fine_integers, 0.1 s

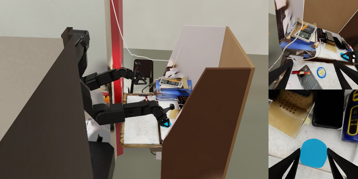R 597 -65 62, 49 18 -85, 34 -94 -1, 66. L 438 221 188, 93 -3 -37, 8 -95 29, 99. Camera 533 -1490 1285, -8 82 -56, 100 10 0
59709,-6495,6215,-28875,-5045,-8082,6632,43833,22069,18766,24268,3438,16419,9877

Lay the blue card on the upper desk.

59978,-6667,6467,-28956,-5011,-8225,5569,43819,22069,18747,24279,3440,16405,9877
